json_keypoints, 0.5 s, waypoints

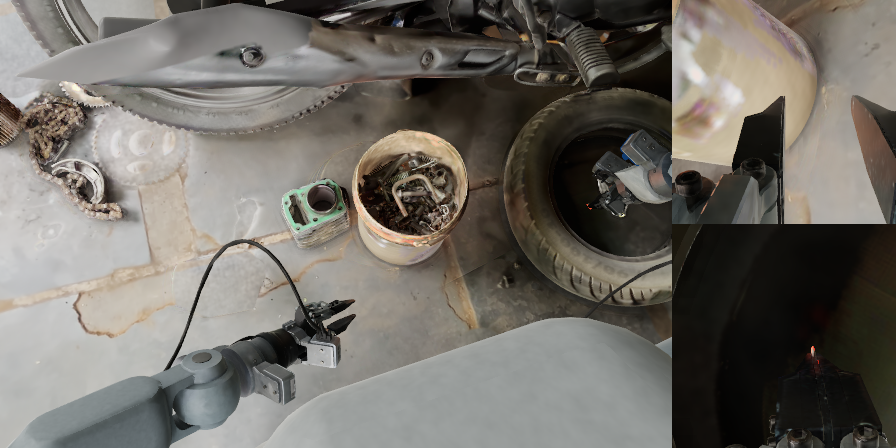R 298 -566 68, 13 14 -98, 50 -86 -5, 1. L 232 -29 193, 21 -79 -57, -79 21 -58, 27. Camera 111 35 1190, 26 -8 -96, -31 -95 0
{"right": {"points": [282.8, -582.4, 185.5, 293.2, -556.9, 68.2, 303.6, -574.9, 67.1]}, "left": {"points": [206.1, 65.7, 262.3, 213.4, -24.3, 179.8, 250.4, -33.9, 207.0]}}

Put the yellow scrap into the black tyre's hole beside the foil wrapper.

{"right": {"points": [285.1, -586.6, 160.1, 295.7, -561.7, 42.7, 305.7, -579.0, 41.7]}, "left": {"points": [206.2, 66.0, 262.3, 212.8, -23.7, 179.3, 251.0, -33.8, 207.4]}}
